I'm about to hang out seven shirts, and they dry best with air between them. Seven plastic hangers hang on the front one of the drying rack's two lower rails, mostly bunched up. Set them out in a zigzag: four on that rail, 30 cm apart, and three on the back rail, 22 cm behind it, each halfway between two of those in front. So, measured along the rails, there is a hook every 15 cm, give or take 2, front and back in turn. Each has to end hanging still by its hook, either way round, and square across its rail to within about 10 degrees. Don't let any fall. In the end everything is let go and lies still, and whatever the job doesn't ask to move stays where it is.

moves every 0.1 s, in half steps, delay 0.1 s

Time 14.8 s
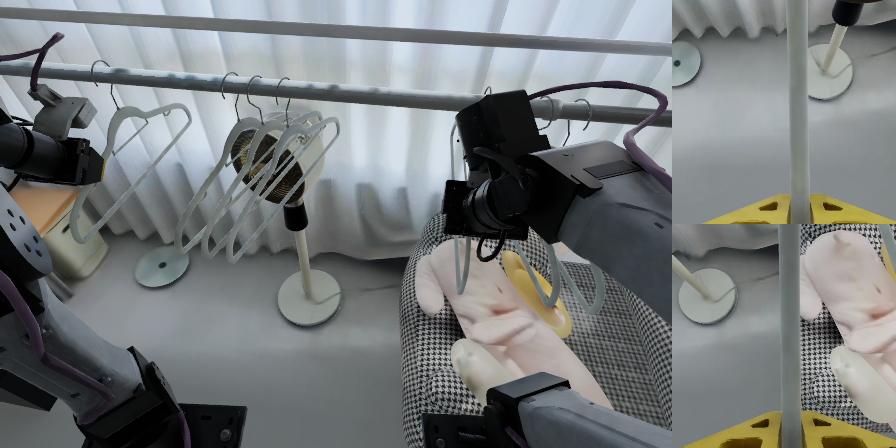C548 R548597342511579560598499483005 L400596367511580560599499483006

R500494506 L493496507506502500494
R500494506 L493496507506502500494
R500494506 L496496504
R500494506 L499496504
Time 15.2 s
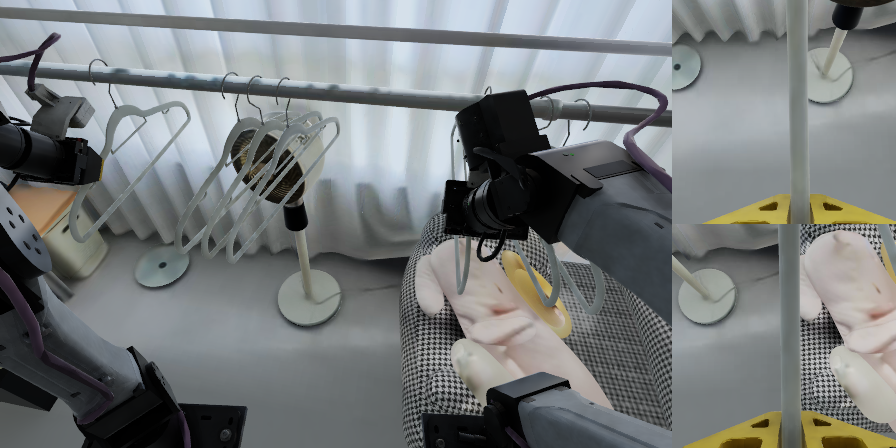C548 R548597342512579560598499482005 L399595368511579561599499483006

R500494506
R500494506
R499496504
R500498503
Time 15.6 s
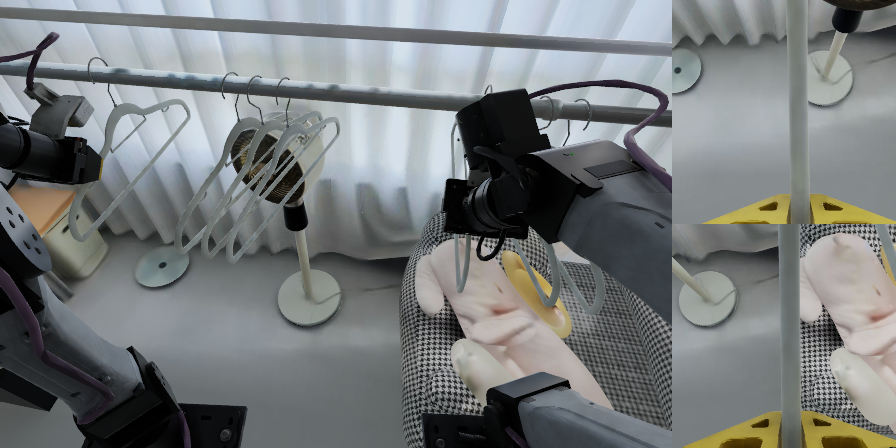C548 R548596342512578561598499482005 L399595368512578561598499483006

hold
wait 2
R500504500 L500504500
R500508500 L500508500
R500516500 L501516499
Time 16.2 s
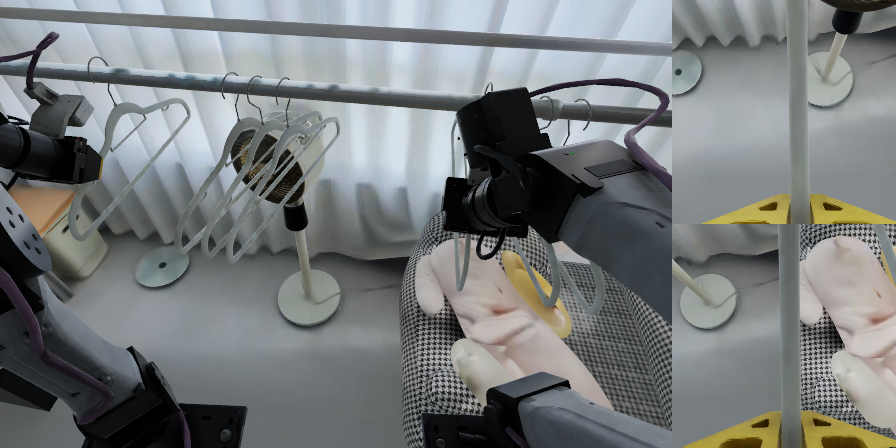C548 R548596343512578562598500482005 L399595368511578562598500482006

R500524500 L501522499
R500526497499500499508 L504526496499500499508
R501528496 L504528493
R503524494496500499519 L505526491497500497519
